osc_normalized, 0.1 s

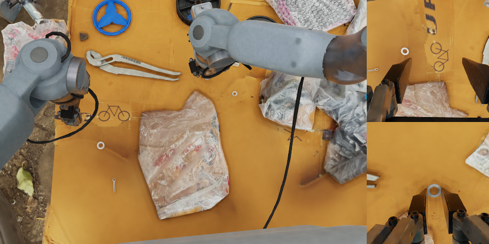R 435 -63 12, 0 0 -100, 16 -99 0, 17. L 362 223 132, 0 0 -100, 96 -27 0, 61. Camera 120 28 1193, 17 -2 -99, -10 -99 0

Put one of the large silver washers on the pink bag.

[0.002, 0.003, 0.018, 0.004, -0.004, 0.001, 0.82, 0.000, 0.000, 0.000, 0.000, 0.000, 0.000, -0.22]
